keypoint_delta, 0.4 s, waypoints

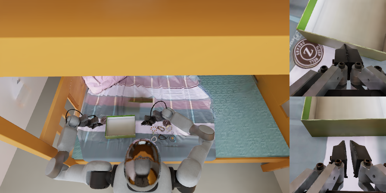R -26 1332 580, -73 68 -3, -4 1 100, 10. L -384 1319 569, 59 77 22, 34 2 -94, 0. Camera 1428, 0 83 55, 100 0 0

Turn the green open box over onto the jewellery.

R486497510498498507498498488 L492504508497504490498505490
